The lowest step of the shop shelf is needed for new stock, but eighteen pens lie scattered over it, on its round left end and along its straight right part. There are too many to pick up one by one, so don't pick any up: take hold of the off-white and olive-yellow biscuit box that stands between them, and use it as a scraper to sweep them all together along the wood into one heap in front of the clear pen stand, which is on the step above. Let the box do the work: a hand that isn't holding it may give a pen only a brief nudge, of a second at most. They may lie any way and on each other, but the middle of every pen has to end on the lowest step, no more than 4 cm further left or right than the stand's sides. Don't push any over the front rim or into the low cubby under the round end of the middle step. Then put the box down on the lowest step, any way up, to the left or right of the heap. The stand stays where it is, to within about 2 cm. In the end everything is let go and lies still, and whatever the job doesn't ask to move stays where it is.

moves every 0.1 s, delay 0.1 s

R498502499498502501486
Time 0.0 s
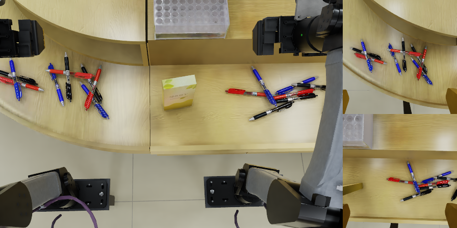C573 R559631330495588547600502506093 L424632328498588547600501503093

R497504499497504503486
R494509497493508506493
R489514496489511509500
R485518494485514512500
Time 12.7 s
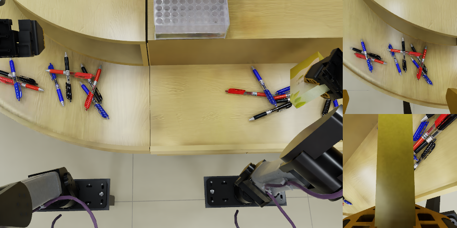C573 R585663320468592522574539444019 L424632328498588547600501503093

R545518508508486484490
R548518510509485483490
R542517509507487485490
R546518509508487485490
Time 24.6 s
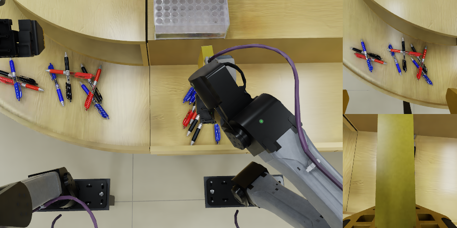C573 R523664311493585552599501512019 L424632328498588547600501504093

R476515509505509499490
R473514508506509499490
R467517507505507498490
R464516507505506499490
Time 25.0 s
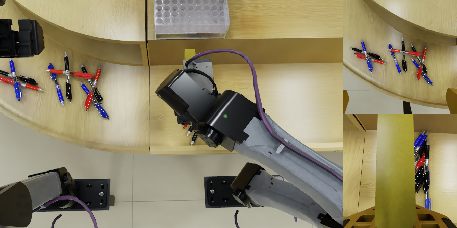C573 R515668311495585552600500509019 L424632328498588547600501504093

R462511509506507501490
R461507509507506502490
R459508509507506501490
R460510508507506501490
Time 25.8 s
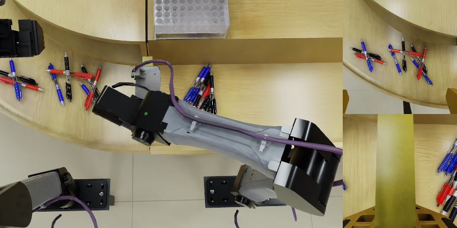C573 R487678311497585552600500505019 L424632328498588547600501504093

R466522506506508499490
R473527506506508498490
R486523506506507497490
R494523506506506498490
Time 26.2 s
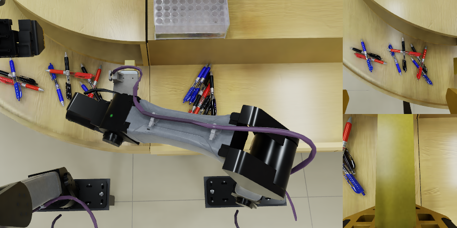C573 R477684312499586552600501501019 L424632328498588547600501504093

R499522507507504498490
R502524506507503498490
R506528504506502495490
R509529503505502494490
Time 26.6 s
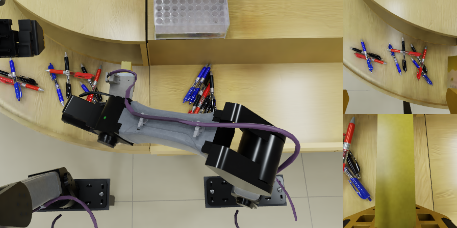C573 R474689313498585553600504498019 L424632328498588547600501504093

R509525503505501494490
R510523503505501494490
R511522503504501494490
R511522503504501493490
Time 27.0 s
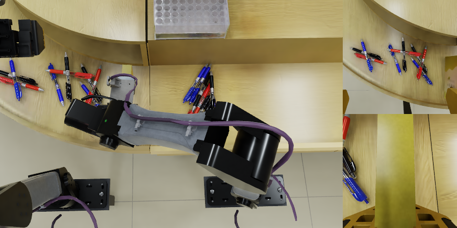C573 R473692313497584554600505498019 L424632328498588547600501504093

R511520502504501493490
R512520502504501493490
R513520502504501493490
R513518502504501492490
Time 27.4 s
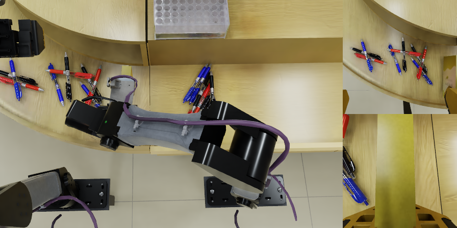C573 R473694313497584554600506498019 L424632328498588547600501504093

R513517502504501492490
R513515502504501492490
R513514502504501493490
R513513502504501493490
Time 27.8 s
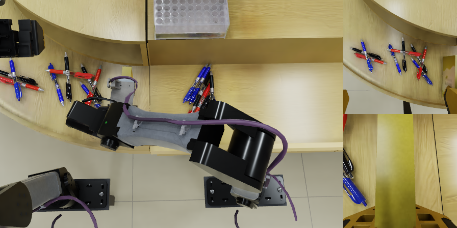C573 R472695313497584554600505498019 L424632328498588547600501504093

R514513502504501492490
R512512501503501493490
R508507501503501495490
R504502501502501498490
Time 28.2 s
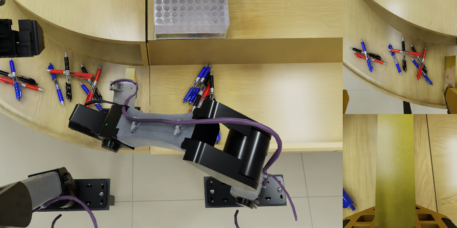C573 R475698313501583555600500497019 L424632328498588547600501504093

R504501500
R503501500
R502501500
R501501499
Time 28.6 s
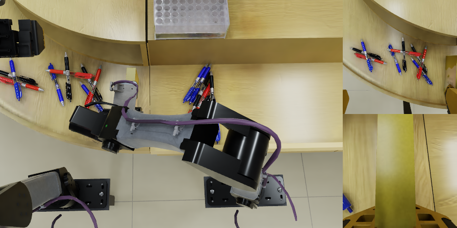C573 R475698313502582557600499497019 L424632328498588547600501504093

R501501499500500500540
R500501500500500500540
R500501499499500500540
R499500499499500500518
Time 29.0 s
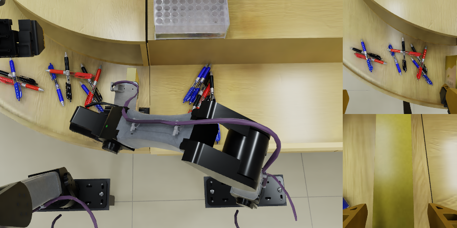C573 R476698313503582557600499496060 L424632328498588547600501504093

R499500499499500500511
R498500499
R498499500
R498499500
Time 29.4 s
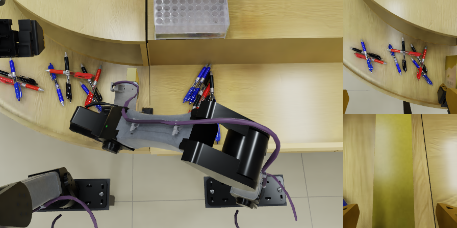C573 R476698313503582557600499496074 L424632328498588547600501504093

R498499500
R498492499
R498486498
R498471497
R499459495
R501455495
R506449494
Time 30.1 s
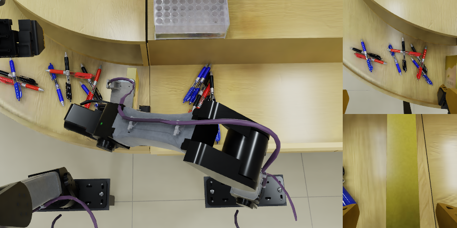C573 R474693313504582557600498496074 L424632328498588547600501504093

R510446494
R511453494
R523458496499498500500
R535464497498497500500
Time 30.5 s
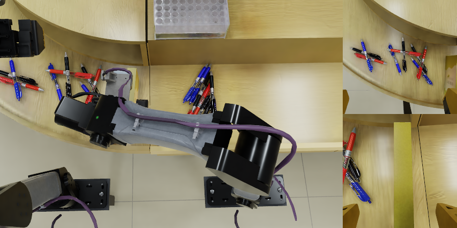C573 R474680313502582557600500496074 L424632328498588547600501504093

R534471498498497499500
R541480500497497498500 L503503499500500500472
R546489502496496497500 L506506498500500500472
R553492502495496497500 L510509497500500500486
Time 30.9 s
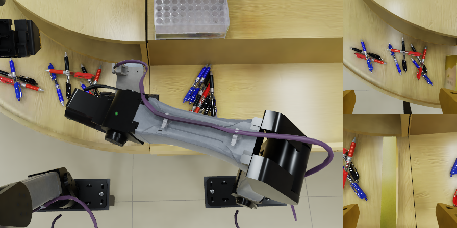C573 R484672313501582557600501497074 L425632327498588547600501503066

R539490500496496498500 L508506497
R535489500496496499500 L514509496502499501500
R538492500496497499500 L520515494502499501500
R543494499495497499500 L523520493
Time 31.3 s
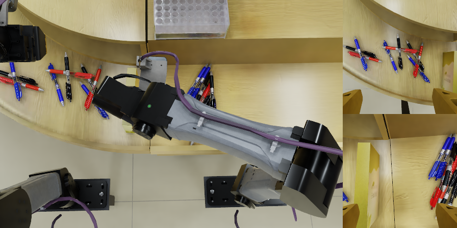C573 R494670315501583556600501497074 L429636326500589545600500501066

R545491500496498499500 L524521494502498501500
R541491499496497499500 L524522496503497501500
R542493499496497499500 L527524496503497501500
R531496497496496499500 L517516499503496501500
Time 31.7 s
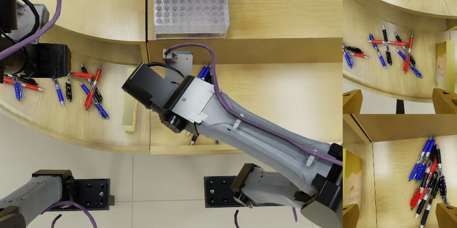C573 R509666317502584554600501494074 L440646322502591542600500496066

R532496497496496499500 L516515501504495501500
R535495497496496499500 L519518501504495501500
R539495498495497500500 L524523498503496501500
R543492498496497500500 L525523498503496501500
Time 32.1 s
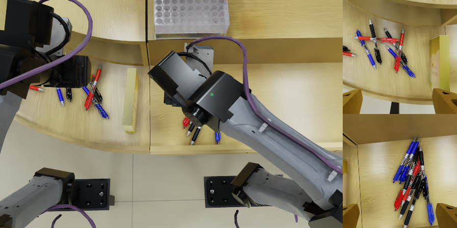C573 R518665318504585552600500493074 L447653321502591541600500495066

R542493497496496500500 L523522501504495501500
R542494497495495500500 L524522502504495500500
R539495497495494500500 L525523502504495500500
R535495497496493500500 L526525503503495500500
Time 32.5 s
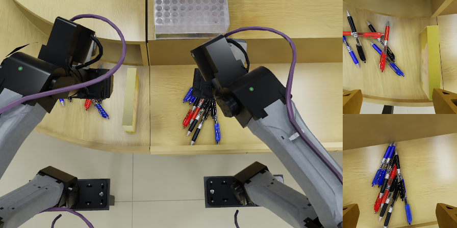C573 R536662320507587548599499487074 L458662318503591540600500492066

R532493497497492501500 L528528504502495500500
R519493496498491502500 L518522505502494501500
R520490498499492503500 L518522506503494501500
R523487500500492503500 L519522506503495501500
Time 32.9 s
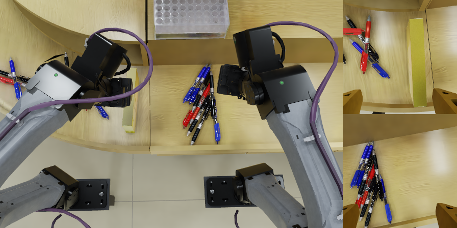C573 R546662320509589544599497486074 L466669317503592539600500492066

R528484503501494503500 L522524504502496501500
R525483504502493503500 L516520504502496501500
R518485504502491503500 L509513505503496501500
R514488504501491503500 L503508505503496501500
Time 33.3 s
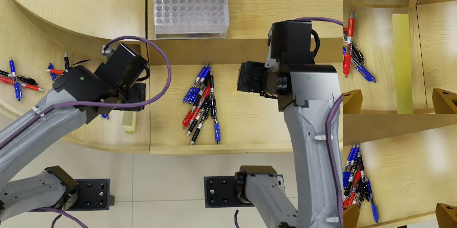C573 R558659320509590542599498483074 L474675317503592539600500492066

R510489504501492503500 L501508503502497501500
R507490504502492503500 L500509502501497502500
R504490503503493503500 L500509500501498503500
R501491502503494502500 L499508500501498503500
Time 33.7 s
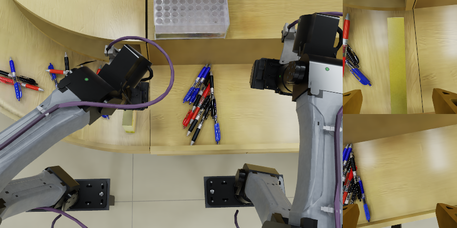C573 R564659321508591540599498485074 L475676318504591541600498494066

R500490503503495502500 L498506500501498503500
R501490504504495502500 L496505501500497503500
R503489504504496503500 L496505500500498503500
R503489503504496503500 L496505500500498503500
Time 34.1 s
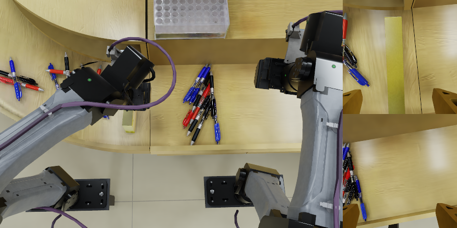C573 R566658321507592539599498486074 L476677318504591540600498494066

R501489504504496503500 L496504500501498503500
R498491503504496502500 L496504500501498503500
R496492503504496502500 L497504500
R495492502504496502500 L498502500
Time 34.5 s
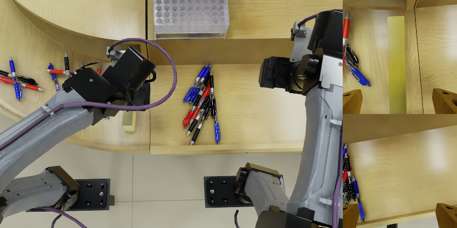C573 R568658321507592539599498486074 L475678318502591541600500495066

R495492502504496502500
R495492502504496503500
R495492502504497503500
R496492502504497502500
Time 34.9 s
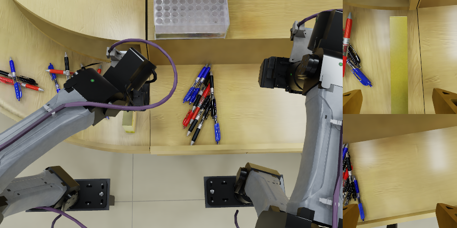C573 R567657322506592540599499488074 L475678318501591542600501496066

R497493502503498501500
R498495501
R500496500
R500498499
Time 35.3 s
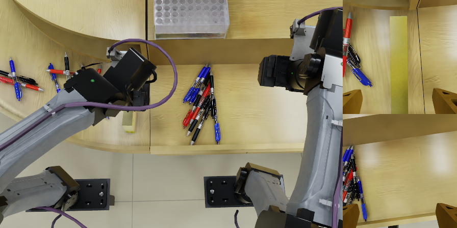C573 R566656322503591542600501490074 L475678318501591541600501496066

R501498499
hold
hold
hold
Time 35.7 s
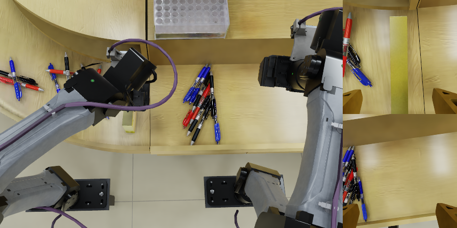C573 R567656322504590543599501490074 L475678318501591541600501496066

hold
L500507500
L500513501
L500526501
L501534504
L502537505
